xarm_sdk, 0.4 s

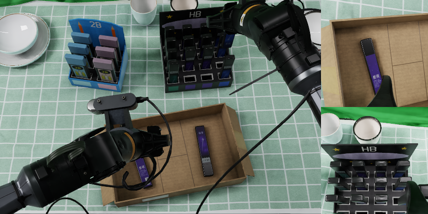R 462 -142 259, 66 9 -75, 13 -99 0, 22. L 220 50 174, 37 -19 -91, 5 -97 22, 61. Camera 4 -2 851, 39 2 -92, 1 -100 -1
right.set_servo_cartesian([462.2, -141.9, 259.5, 179.9, -41.5, 7.5])
right.set_gripper_position(190)
left.set_servo_cartesian([220.3, 50.3, 174.3, 166.1, -20.4, 8.2])
left.set_gripper_position(516)

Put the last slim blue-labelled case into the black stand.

right.set_servo_cartesian([468.3, -145.4, 208.6, 179.4, -42.0, 7.3])
right.set_gripper_position(0)
left.set_servo_cartesian([227.0, 47.2, 175.4, 166.3, -22.5, 7.6])
left.set_gripper_position(523)
